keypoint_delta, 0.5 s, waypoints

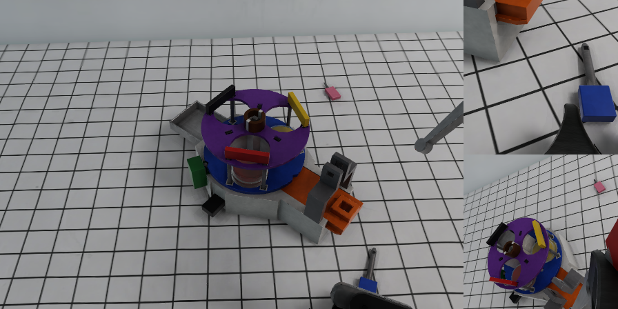R 262 257 311, -40 51 76, 84 54 7, 12. L 169 553 197, 31 49 82, 93 1 -36, 43. Camera 581, -2 77 63, 100 2 0

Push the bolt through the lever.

R500500500510507501489494500 L508517521504500499496500501
